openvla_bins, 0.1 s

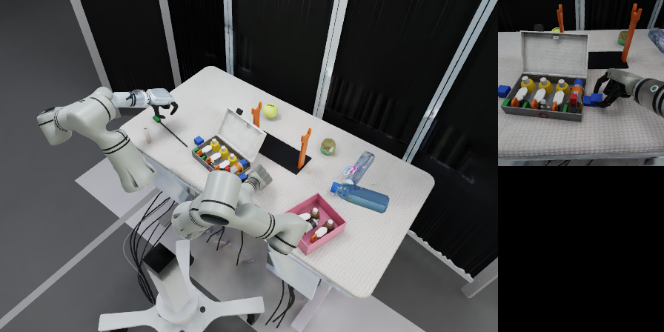R -17 51 1426, -70 2 72, 60 -53 60, 27, tips -16 96 110, -32 120 134, -29 87 77, -41 86 60, -60 81 54. L -344 -213 1572, 24 79 57, 81 -48 33, 26, tips 16 94 111, 42 117 138, 36 84 80, 49 85 63, 64 81 53. Camera 1150, 0 -64 -77

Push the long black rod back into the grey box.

128 128 128 128 128 128 0 128 128 128 128 128 128 128 128 128 128 128 128 128 128 128 118 123 133 129 125 123 82 128 128 128 128 128 128 128 128 128 128 128 128 128 128 128
